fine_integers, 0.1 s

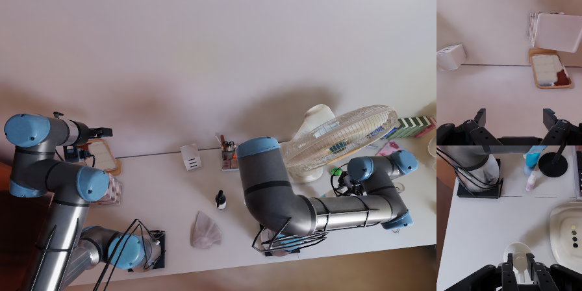R 141 -576 173, -1 22 -98, 100 4 0, 24. L 377 366 437, 49 0 -87, -2 100 -1, 88. Camera -83 -45 1099, 49 -3 -87, -10 -99 -2
14054,-57558,17334,-20567,-21504,-2278,2449,37670,36595,43738,-279,26252,-54,8753

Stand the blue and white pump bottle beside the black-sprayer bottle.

11205,-50893,26919,-16551,-23932,-2298,3,37672,36599,43740,-278,26252,-52,8760
